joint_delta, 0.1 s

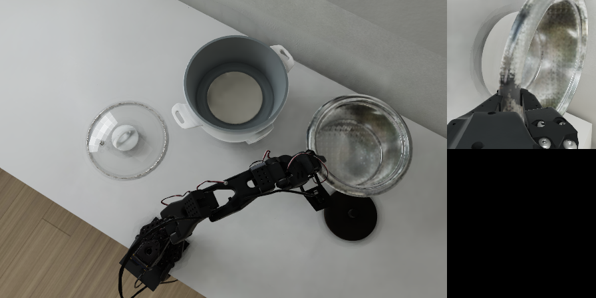R joints 27 34 -30 36 -2, 329 -174 107, 65 -38 -66, 58 -32 75, 9. Camera 65 -112 891, 19 15 -97, 61 -79 0

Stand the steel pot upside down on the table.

R511363576487500491
